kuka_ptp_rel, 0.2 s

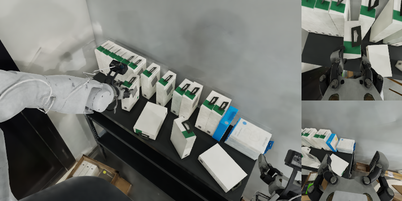R joints -52 -74 88 -121 -71 5 76, 557 -238 248, 95 14 -29, 15 -99 -1, 120. L joints -60 -65 91 -100 -73 7 9, 587 383 139, 77 11 -63, 15 -99 1, 38. Camera 163 -51 812, 51 36 -78, 58 -82 0

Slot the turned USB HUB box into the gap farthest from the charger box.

L: PTP_REL {A1 0.96, A2 -0.66, A3 -0.67, A4 3.65, A5 -0.49, A6 -0.71, A7 -4.58}
L: GRIP(23.7)
